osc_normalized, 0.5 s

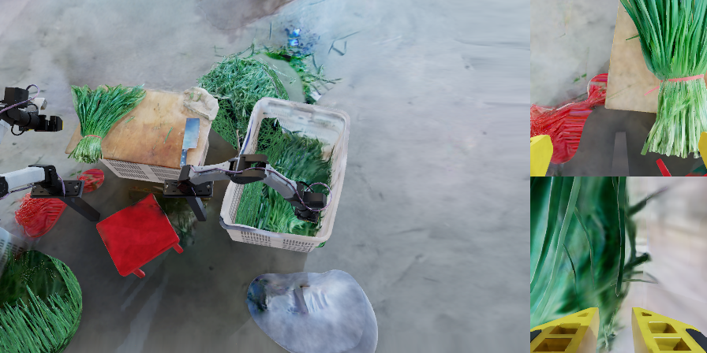R -104 -812 255, -15 -33 -93, -32 -87 36, 21. L 192 270 564, 41 -1 -91, -1 -100 0, 94. Camera -612 -613 1703, 45 0 -89, 0 -100 0

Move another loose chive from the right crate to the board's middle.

[-0.002, 0.000, 0.002, -0.001, 0.002, 0.005, 0.52, 0.000, 0.000, 0.000, 0.000, 0.000, 0.000, -0.99]
